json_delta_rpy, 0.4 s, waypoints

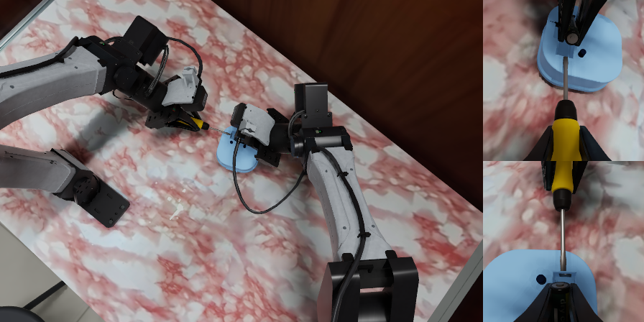R 288 106 51, -31 71 -64, 92 38 -2, 13. L 251 201 61, 15 -71 -69, -85 -45 27, 18. Camera 150 0 757, 14 10 -99, 61 -79 0

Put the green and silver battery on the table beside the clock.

{"right": {"position": {"x": 0.9, "y": 7.0, "z": 45.0}, "rotation": {"roll": 1.1, "pitch": -0.4, "yaw": 0.0}, "grip": 0.00}, "left": {"position": {"x": 41.5, "y": 44.5, "z": 0.0}, "rotation": {"roll": -7.8, "pitch": -17.8, "yaw": -1.9}, "grip": 0.00}}
